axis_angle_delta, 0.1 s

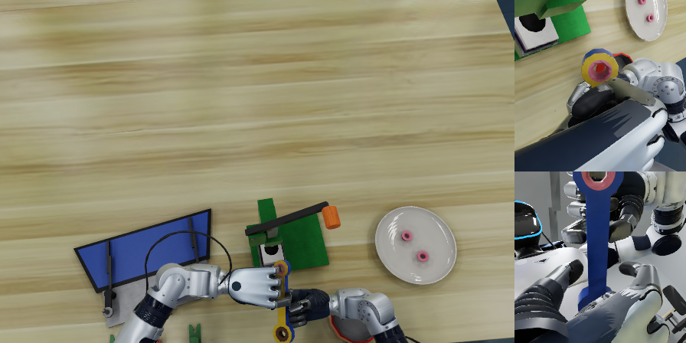R 181 8 171, -32 61 73, 23 80 -56, 32, tips 13 72 137, 14 117 135, -1 78 86, -15 79 84, -29 84 78. L 206 11 189, 4 -59 -81, -23 -79 57, 15, tips -4 85 130, -7 113 131, 4 82 83, 18 84 81, 32 88 73. Camera 71 45 1030, 43 0 -90, -5 -100 -2

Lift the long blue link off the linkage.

right position: 0.0 0.0 0.0; gripper: 0.0; thumb: -0.3 0.8 -0.3; index: -0.2 -0.9 -0.2
left position: 0.0 0.0 0.0; rotation: 0.99 -0.12 0.09 0.1; gripper: 0.0; thumb: 0.0 0.0 0.0; index: 0.0 0.0 0.0
